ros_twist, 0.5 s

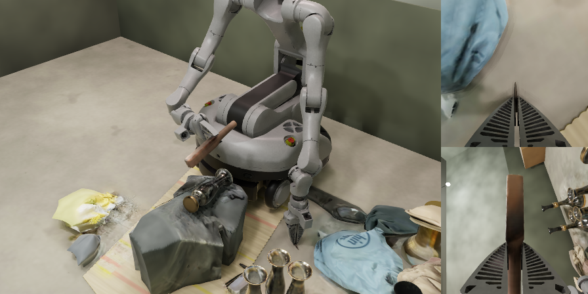R 523 148 532, 34 92 21, -20 29 -94, 27. L 322 415 16, 3 4 -100, 88 -48 0, 5. Camera 1588 1107 1470, -62 -55 -56, -66 75 0

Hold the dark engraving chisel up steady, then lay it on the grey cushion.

right_twist: {linear: {x: 0.000, y: 0.000, z: 0.000}, angular: {x: 0.00, y: 0.00, z: 0.00}}
right_gripper: {position: 0.000}
left_twist: {linear: {x: 0.000, y: 0.001, z: 0.001}, angular: {x: -0.01, y: -0.01, z: 0.00}}
left_gripper: {position: 0.000}
